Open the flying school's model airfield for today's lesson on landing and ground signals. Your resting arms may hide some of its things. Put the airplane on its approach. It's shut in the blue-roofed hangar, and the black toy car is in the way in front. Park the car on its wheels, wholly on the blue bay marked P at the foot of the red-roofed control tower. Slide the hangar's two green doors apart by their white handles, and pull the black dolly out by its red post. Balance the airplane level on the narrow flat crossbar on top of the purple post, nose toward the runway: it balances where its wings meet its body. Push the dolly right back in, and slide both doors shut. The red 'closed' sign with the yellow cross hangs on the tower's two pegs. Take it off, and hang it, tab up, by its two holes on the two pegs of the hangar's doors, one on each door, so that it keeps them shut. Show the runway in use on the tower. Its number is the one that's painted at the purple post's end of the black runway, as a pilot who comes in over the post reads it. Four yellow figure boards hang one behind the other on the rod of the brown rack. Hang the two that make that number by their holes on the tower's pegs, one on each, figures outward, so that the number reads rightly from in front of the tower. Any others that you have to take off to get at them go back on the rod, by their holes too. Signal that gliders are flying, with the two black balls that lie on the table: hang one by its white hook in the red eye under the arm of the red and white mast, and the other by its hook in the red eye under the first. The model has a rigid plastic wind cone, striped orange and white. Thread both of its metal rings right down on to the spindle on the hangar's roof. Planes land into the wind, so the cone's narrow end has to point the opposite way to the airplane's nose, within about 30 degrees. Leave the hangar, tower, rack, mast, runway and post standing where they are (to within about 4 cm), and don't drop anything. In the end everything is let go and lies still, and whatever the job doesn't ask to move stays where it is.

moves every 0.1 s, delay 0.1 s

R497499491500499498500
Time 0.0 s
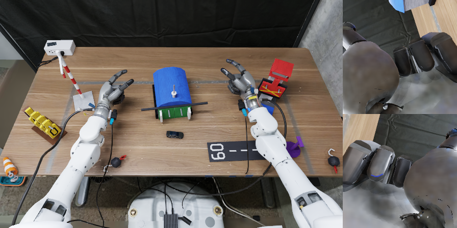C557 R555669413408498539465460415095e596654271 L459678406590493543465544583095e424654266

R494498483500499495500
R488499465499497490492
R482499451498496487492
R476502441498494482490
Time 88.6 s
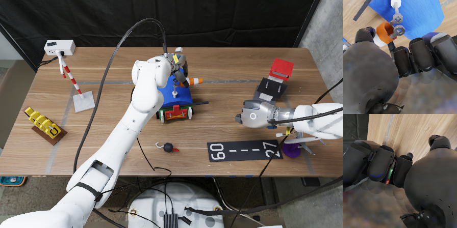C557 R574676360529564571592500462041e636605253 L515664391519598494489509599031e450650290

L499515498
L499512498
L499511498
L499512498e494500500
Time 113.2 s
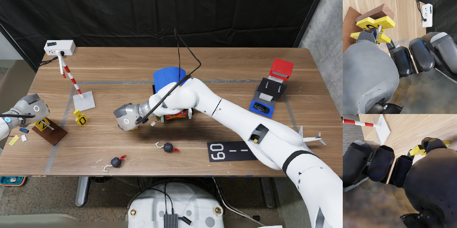C557 R459695369477561576596501528018e570633312 L371682364434563541553500585019e390619237

R499499500500500500485 L501502500500500500484
R499499500500500500485 L501502500499500500484
L500501499
hold
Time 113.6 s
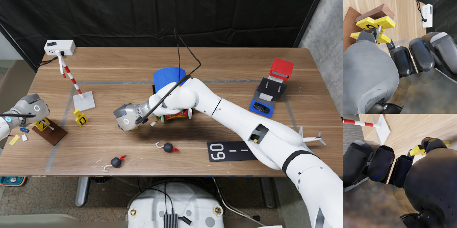C557 R459695369477561576596501528018e569633312 L371682365434563541553500585019e390619237

hold
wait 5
R500490499 L503500498502500499490
R500481497 L506499496504501498490
R507477496500501501490 L512499492503501498490
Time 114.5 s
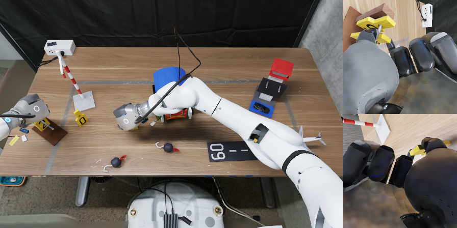C557 R459692368478562575596501527018e571633312 L372682364435563543554498584019e390620236

R515481496 L515499489
R535489493500504500490 L518499488
R548494489499506501490 L519500487
R560497487498508501490 L519500487
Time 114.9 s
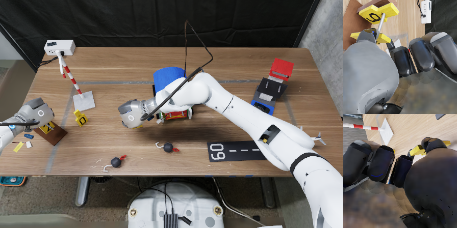C557 R468686367480562576597502524018e578633310 L378682360436563543554497584019e392622231

R565497485498509500490 L519500486
R567496487498509500490 L517499488499500499490
R567496489498508501490 L514499491499500498490
R568497494499509501490 L509499494496500494490
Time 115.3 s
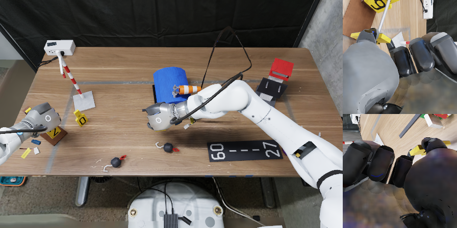C557 R497684362490564576599503511018e601635297 L385682355437564543554497584019e393623226

R568497497499509500490 L506499496494499491490
R568497501498509500490 L505498496495499493490
R569497506498510500490 L506497496497500496490
R569497511498510500490 L511496493
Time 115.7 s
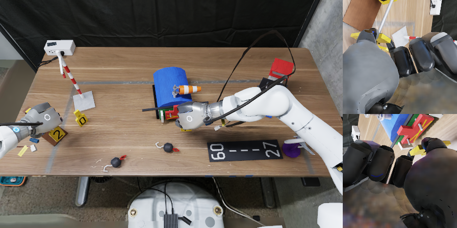C557 R520682363498566575600504500018e616630287 L388682353443573538553497585019e392622227

R568498512498510500490 L515495491
R569498514499510500490 L516496490
R569499513498510500490 L515497490
R569500514498510500490 L509498494
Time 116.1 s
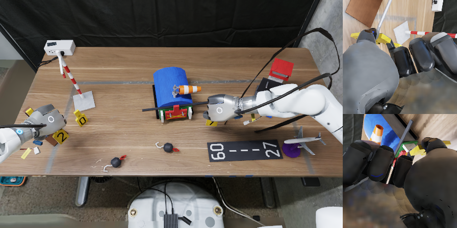C557 R546680369507568573599504487018e627620278 L393681349444574538553497585019e393623225

R569499515498510500490e509487485 L504499498
R569499516498510500490e505493488
R568499516498510500490
R568499516498509500490
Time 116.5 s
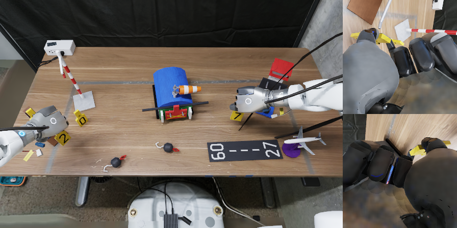C557 R573679376515569570596505474018e631614273 L395681348444574538553497585019e394623223

R568498517498509500490
R565497517498509500490e498501506
R561496517499509500490e496504510
R545496519500507501490
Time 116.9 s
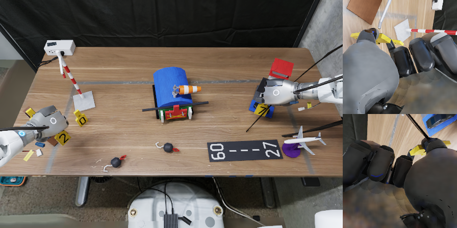C557 R599679383524571566593503463018e631611274 L395681348444574538553497585019e394623223

R535497520500505501490
R520500519
R512500519
R503499512
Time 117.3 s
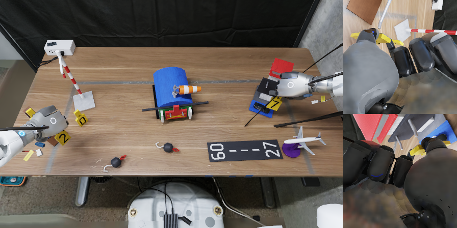C557 R611679390527572564590504458018e629612279 L395680348444574538553497585019e394623223

R500498505
hold
hold
hold
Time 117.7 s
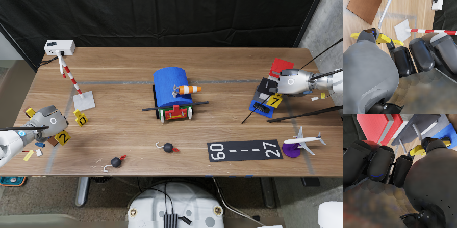C557 R612679392527572564590504457018e628612282 L395680348444574538553497585019e394623223

hold
R501501502
R501501505
R501500505
R501500505
R502500504
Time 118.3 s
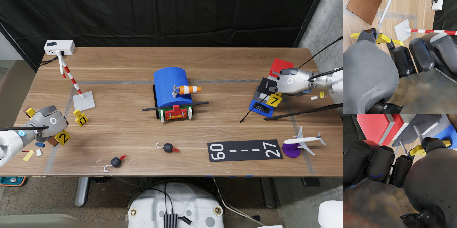C557 R612679394527572564590504458018e627613284 L395680348444574538553497585019e394623223

R502500504
R502500505
R502500505
R502500505
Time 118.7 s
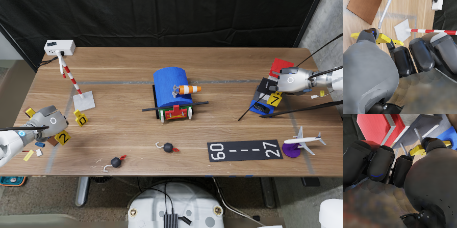C557 R612679395527572564590504458018e627613286 L395680348444574538553497585019e394623223

R503500506
R504501507
R503501506
R502501506501501499490
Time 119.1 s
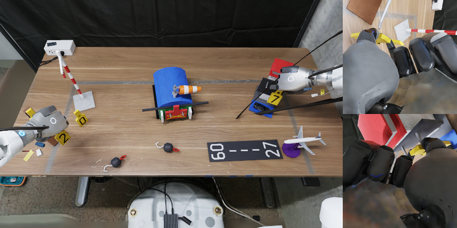C557 R614680397527572564590504457018e626612288 L395680348444574538553497585019e394623223

R503501507
R500500500
R500500500
hold
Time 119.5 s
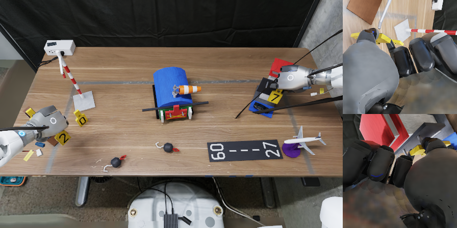C557 R614680399528571564590504457018e625613288 L395680348444574538553497585019e394623223

hold
hold
hold
R501500503501500499490
R502500505502500499490
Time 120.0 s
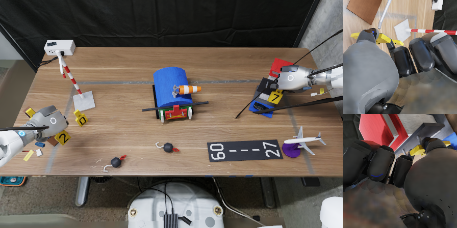C557 R614680399528571564590504457018e625613288 L395680348444574538553497585019e394623223

R502501505506500498490
R503501505508500496490
R502503502507499496490
R501503500505499497490
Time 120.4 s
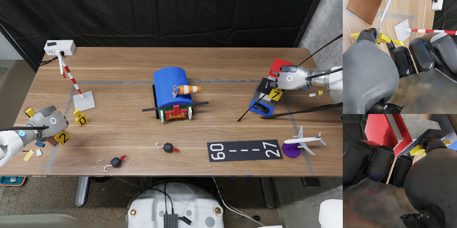C557 R615680401530564570590504457018e626614285 L395680348444574538553497585019e394623223

R501502499
R500502498
R500501499
hold
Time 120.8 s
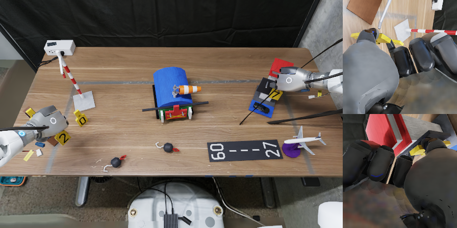C557 R615680402531561573591504458018e627615283 L395680348444574538553497585019e394623223

R500501499500500500521 L508500502501503501490
R500501499500500500521 L517501504501505501490
R500501499499500500514 L536504508501511501490
L549505513502515501490
L560506515503519501490
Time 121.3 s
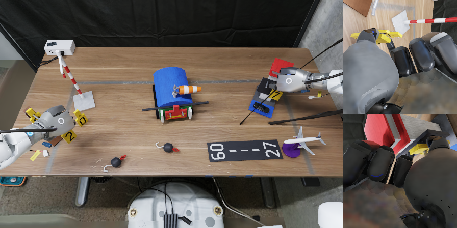C557 R615681401531562572591503458034e627615283 L406681352448571546563496577019e393623227

L564507516503520502490
R497493493 L565507516503520502490
R493487486 L566506517503520502490
R487484479 L565506517503520503490
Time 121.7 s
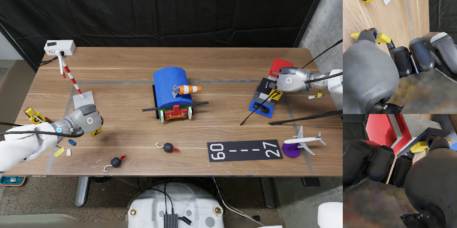C557 R614678399531562572590504458034e628614280 L431684359460568562582495557019e391622237

R481486474500498500500 L565505517503521503490
R466495475499494500500 L557504515503518502490
R455503479498491499500e499511490 L549502515503515502490
R442507479498489500500e495518495 L535506511502511501490
